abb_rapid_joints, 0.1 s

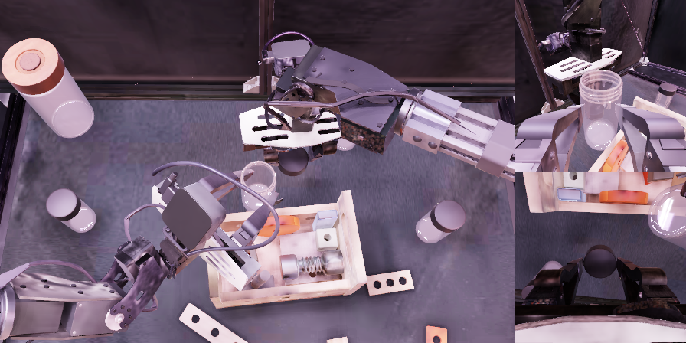R joints -31 29 -19 -1 76 50, 269 -45 113, 3 3 -100, -14 99 3, 43. L joints 8 6 36 -56 -44 38, 193 5 188, 70 -68 -20, -70 -72 -2, 36. Camera -6 5 752, 36 0 -93, 0 -100 0
T_ROB_R: MoveAbsJ [-31.4,28.8,-18.6,-0.6,76.5,49.7], vmax, fine, tool0;
T_ROB_R: g_MoveTo 42.8;
T_ROB_L: MoveAbsJ [8.0,6.3,35.9,-55.9,-44.2,38.1], vmax, fine, tool0;
T_ROB_L: g_MoveTo 35.8;

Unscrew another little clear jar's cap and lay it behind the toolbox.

T_ROB_R: MoveAbsJ [-30.2,34.5,-19.1,-0.6,72.3,48.1], vmax, fine, tool0;
T_ROB_R: g_MoveTo 0.0;
T_ROB_L: MoveAbsJ [5.1,6.4,36.5,-58.8,-44.6,39.9], vmax, fine, tool0;
T_ROB_L: g_MoveTo 0.0;
